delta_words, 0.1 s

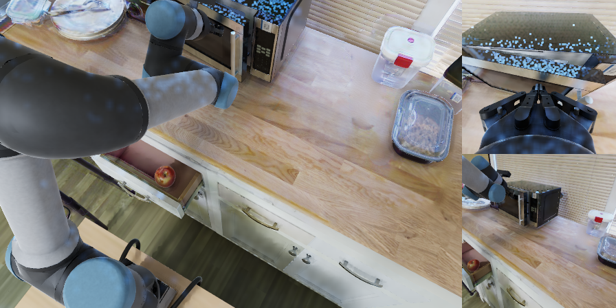R -58 670 749, 28 68 68, 92 0 -39, 1. Camera 879, 0 89 46, 100 0 0

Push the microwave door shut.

R right 5 down 3 away 4 tipaway 0 close 1
